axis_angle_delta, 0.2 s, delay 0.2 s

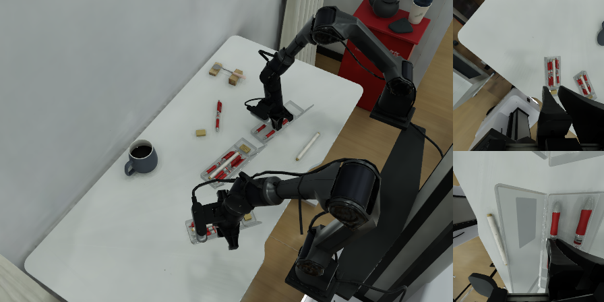R 314 -181 20, -24 7 -97, 93 -27 -25, 10. L 233 338 217, 25 3 -97, 67 -72 15, 24. Camera -26 742 1232, 30 -50 -82, -86 -51 0

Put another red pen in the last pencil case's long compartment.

right position: 0.0 0.0 -0.1; rotation: -0.49 0.87 0.05 0.5; gripper: 2.5
left position: 0.0 0.0 0.0; rotation: 0.66 0.55 -0.51 0.1; gripper: 2.4
